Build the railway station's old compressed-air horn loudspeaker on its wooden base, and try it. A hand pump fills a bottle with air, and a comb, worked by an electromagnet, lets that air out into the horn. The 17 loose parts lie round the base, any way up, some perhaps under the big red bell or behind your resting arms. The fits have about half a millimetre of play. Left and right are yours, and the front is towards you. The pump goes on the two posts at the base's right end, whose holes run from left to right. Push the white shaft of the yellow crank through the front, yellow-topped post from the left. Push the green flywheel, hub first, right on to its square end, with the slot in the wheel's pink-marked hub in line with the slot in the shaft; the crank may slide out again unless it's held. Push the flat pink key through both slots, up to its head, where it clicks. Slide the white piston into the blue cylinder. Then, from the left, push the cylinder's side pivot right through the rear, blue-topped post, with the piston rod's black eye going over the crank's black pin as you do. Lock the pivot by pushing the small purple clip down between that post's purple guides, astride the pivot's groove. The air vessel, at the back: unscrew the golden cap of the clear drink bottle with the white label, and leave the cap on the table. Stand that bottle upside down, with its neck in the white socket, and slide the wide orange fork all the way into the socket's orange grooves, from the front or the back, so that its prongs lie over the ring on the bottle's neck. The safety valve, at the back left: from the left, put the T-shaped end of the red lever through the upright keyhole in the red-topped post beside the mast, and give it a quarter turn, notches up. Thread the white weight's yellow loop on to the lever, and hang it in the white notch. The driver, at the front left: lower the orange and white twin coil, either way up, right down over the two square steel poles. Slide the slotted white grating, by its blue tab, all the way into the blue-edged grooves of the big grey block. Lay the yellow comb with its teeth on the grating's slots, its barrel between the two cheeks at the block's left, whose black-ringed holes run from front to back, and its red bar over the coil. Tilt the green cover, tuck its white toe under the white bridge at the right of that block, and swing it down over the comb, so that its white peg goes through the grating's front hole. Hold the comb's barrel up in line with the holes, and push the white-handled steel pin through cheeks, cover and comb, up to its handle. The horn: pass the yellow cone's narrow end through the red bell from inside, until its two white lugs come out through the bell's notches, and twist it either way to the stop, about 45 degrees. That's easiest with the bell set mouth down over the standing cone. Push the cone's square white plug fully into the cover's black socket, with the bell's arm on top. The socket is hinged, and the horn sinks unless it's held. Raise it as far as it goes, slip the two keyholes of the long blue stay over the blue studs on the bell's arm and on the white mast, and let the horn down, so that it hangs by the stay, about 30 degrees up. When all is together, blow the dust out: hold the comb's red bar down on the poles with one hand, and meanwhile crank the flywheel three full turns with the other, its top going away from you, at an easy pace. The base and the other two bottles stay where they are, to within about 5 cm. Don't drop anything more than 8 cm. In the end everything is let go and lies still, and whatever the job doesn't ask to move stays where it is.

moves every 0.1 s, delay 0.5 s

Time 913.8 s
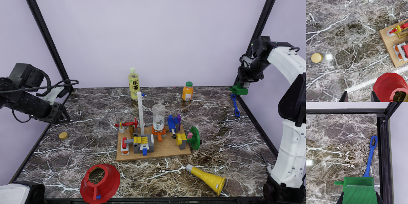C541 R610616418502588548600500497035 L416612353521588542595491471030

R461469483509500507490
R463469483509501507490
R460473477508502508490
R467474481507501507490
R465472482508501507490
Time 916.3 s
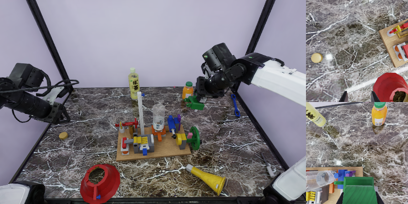C541 R544603378477579557597523507035 L416612353521588542595491471030

R471472485507505509490
R465471482507505510490
R469473486506504509490
R469476487506504509490
R469479487505505509490
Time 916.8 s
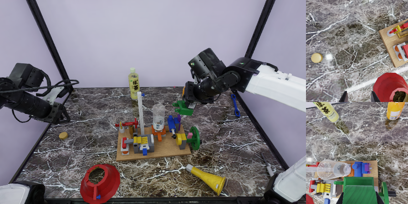C541 R532602370473577558596527508035 L416612353521588542595491471030

R463477483506504509490
R468476486506503509490
R468482488505504509490
R468488490505505509490
R469490492505505508490
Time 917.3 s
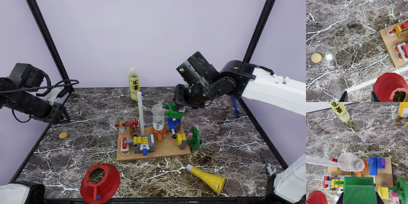C541 R522599363470574561594532509035 L416612353521588542595491471030

R468502494505504508490
R473510499505504508490
R477515504505504508490
R478525505504504505490
R476529506503503505490
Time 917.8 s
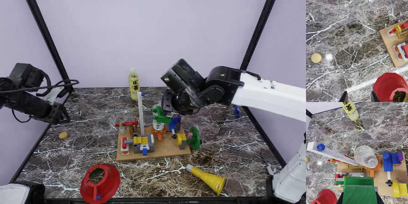C541 R510599356467571562593535510035 L416612353521588542595491471030

R474530505503503505490
R480517504503502506490
R481513504504502506490
R482508504504502506490
R482509503504502506490
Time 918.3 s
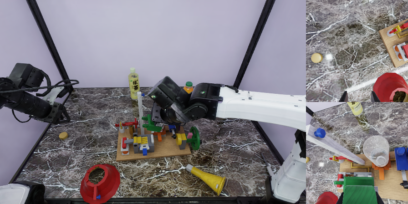C541 R502610355466569564592537509035 L416612353521588542595491471030

R483511503503502505490
R486509501503502504490
R487503502503502504490
R488499501503502504490
R490498501503502504490
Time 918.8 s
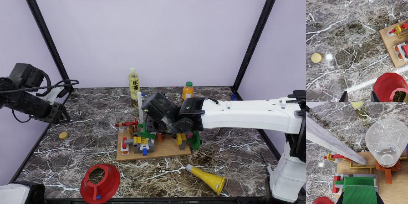C541 R497622357465569564592538509035 L416612353521588542595491471030

R491499500503502503490
R492501500503502503490
R491501500503502503490
R492500500502502503490
R493497500502502502490
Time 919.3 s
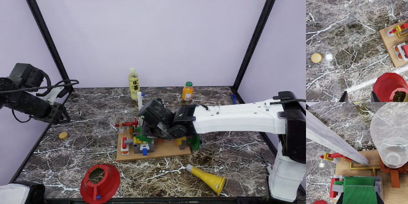C541 R494628357465568564592539509035 L416612353521588542595491471030

R494496499502502502490
R495494499502502502490
R495493499502502502490
R495493499502502502490
R495493499502502502490
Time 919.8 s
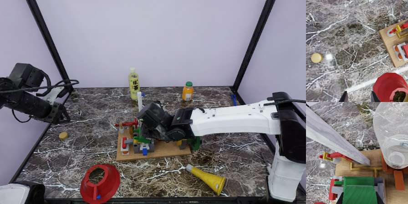C541 R492631358464567565591540509035 L416612353521588542595491471030

R496493499502502502490
R496492500
R497492502
R497492503
R498494502
R499497501
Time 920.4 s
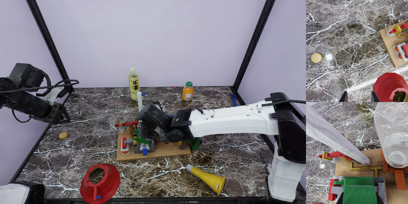C541 R492632357465567565591540509035 L416612353521588542595491471030

hold
hold
hold
R501503500
R501505499
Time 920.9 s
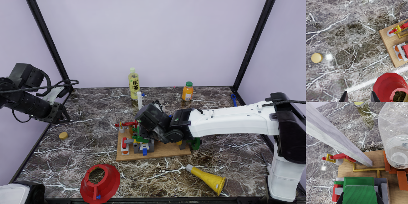C541 R491630358465566567591541508035 L416612353521588542595491471030

R501508499
R502510498
R503511498
R504512498
R505512497
R505511498
R505511497
R505511498
R504509498
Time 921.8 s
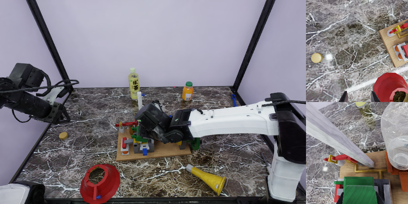C541 R490629358463564567590543508035 L416612353521588542595491471030

R502505499
hold
hold
hold
R503501501499500500490
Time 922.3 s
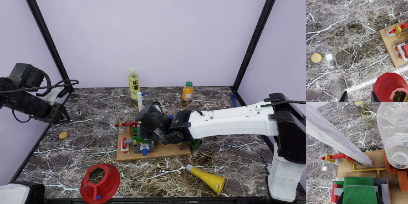C541 R491631357464565567591542508035 L416612353521588542595491471030

R505502502
R504502502
R502499501
R502498501
R502498501
R502498501
R502498501
R502498500
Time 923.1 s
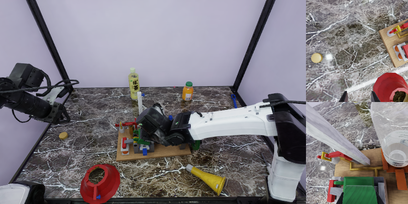C541 R492633357465566567591541508035 L416612353521588542595491471030

R502498500
R502498500
R502498500
R502498500
R502498499
R501498499
R501498499
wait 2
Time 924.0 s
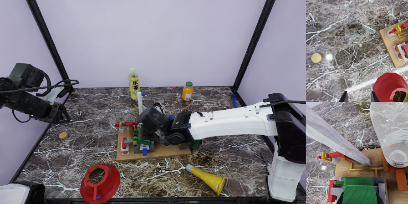C541 R492633357464566566591542508035 L416612353521588542595491471030

R501498499
R502497499
R503497500
R504498500500501500490
R504498501
R504498501
R503499501
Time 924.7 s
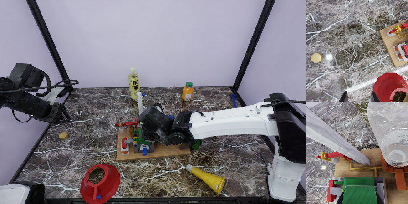C541 R493633357464566566591541508035 L416612353521588542595491471030

R503499501
R502498501
R502498501
R502498501
R502498501
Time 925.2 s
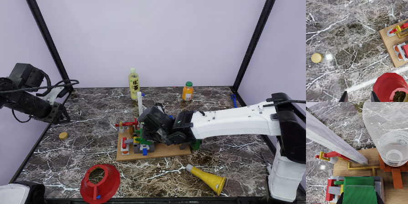C541 R494633357465567566591541507035 L416612353521588542595491471030

R502498501
R502498501
R502498501
R502498501
R502499501
R502498501
R502499501
R502499501
R503499501501499500490
R503499501
R502499501
R502499501
R502499501
R502499501
R502499501
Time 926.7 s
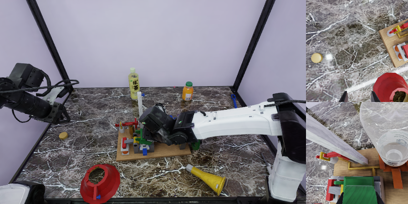C541 R494633357464566566590542507035 L416612353521588542595491471030

R502499501
R502499501
R502499501
R502499501
R502499501
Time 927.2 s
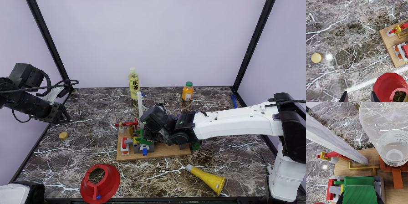C541 R494633357463566565590543508035 L416612353521588542595491471030

R502499501
R502499501
R499500499
R497500497
R496500497501500499490
R498498500
R499497503501501500490
R499497503
R501497502
R503498502
R503498502
R503499502
R503499502
R503499502
R503499502
R503499502
R503499502
R503499502
R503499502
R503499502
R503499502
R503499502
R503499502
R502499500
R501498499502501499490
R501498498503501499490
R502498498504501499490
R502498499503501499490
R503498501503502499490
R503498502501502498490
R503498503499501498490
R502498504497501498490
R502498505496501498490
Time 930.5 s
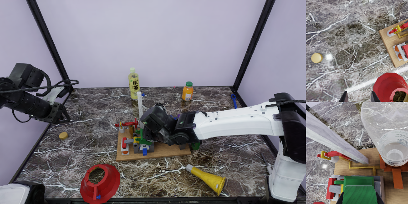C541 R494633357462566565590543509035 L416612353521588542595491471030

R501498505496501498490
R500497505
R498496503500502500490
R497496501502502501490
R497496501503502501490
R497496501503502501490
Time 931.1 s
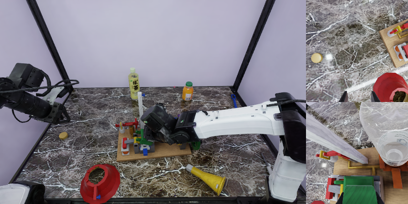C541 R495633357463568563591542509035 L416612353521588542595491471030

R498497501503502501490
R498497501503502501490
R498497501503502501490
R498497501503502501490
R498497501503502501490
R497497502502502501490
R497497502
R497497502
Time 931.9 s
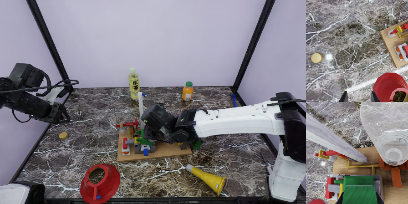C541 R495633357463569562591541509035 L416612353521588542595491471030

R497497502
R497497503
R497497503
R497497503
R497497503
R497497503
R497497503
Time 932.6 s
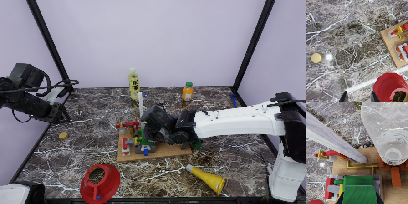C541 R495633356464568564591540509035 L416612353521588542595491471030

R497497503
R497497502
R497497502
R498497502
R498497502
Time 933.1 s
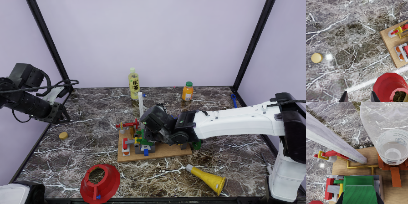C541 R495633356465568564591540508035 L416612353521588542595491471030

R497497502
R497497502501500500490
R496498502501499497490
R496499501501499495490
R496499501501499493490
R496500501501498492490
R496500500501498491490
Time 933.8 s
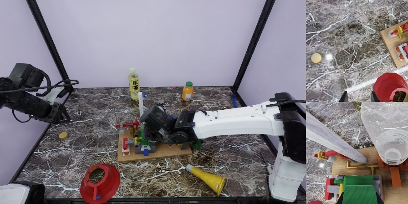C541 R495633356465568564592539508035 L416612353521588542595491471030

R496500500501498490490
R496501500501498490490
R496501500501498489490
R496501500501498490490
R496501500501498490490
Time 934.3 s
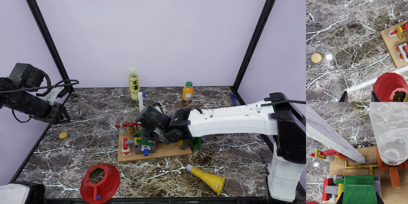C541 R494633356470571564594533508035 L416612353521588542595491471030

R497501499501498492490
R498501499501498493490
R499500499501498495490
R500500499501499497490
hold
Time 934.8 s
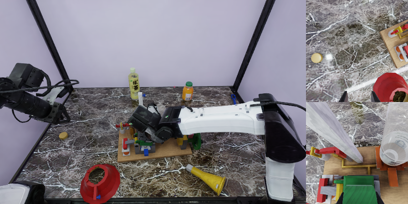C541 R492634356478574564597521508035 L416612353521588542595491471030

hold
hold
R500500499501499497490
R499500499501499496490
R498501500501499494490
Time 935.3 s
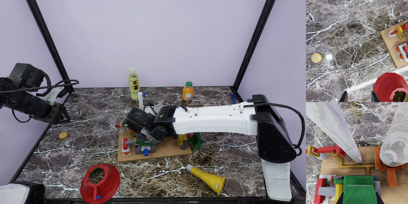C541 R492634356482575564598516509035 L416612353521588542595491471030

R497501500501500493490
R497502499501500492490
R496503499501500491490
R496503499501501491490
R496503499501501491490
R497502499501501494490
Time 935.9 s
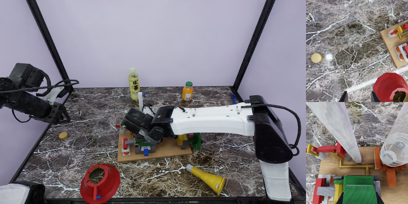C541 R491635356485574565599512510035 L416612353521588542595491471030

R498501499501501496490
hold
hold
hold
hold
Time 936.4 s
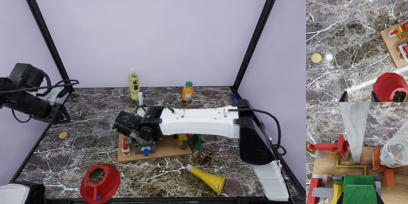C541 R489636356494575566599499510035 L416612353521588542595491471030

hold
R500501500500500499514
R500501500500500499514
R500501500500500499512
R502519491493499499500
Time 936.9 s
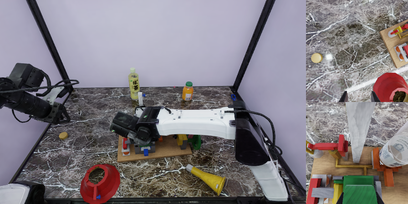C541 R489636356496575566600497509035 L416612353521588542595491471030

R504529485488497497500
R504529485488497498500
R501523486488497499500
R498517487489498501500
R495508487491498503500
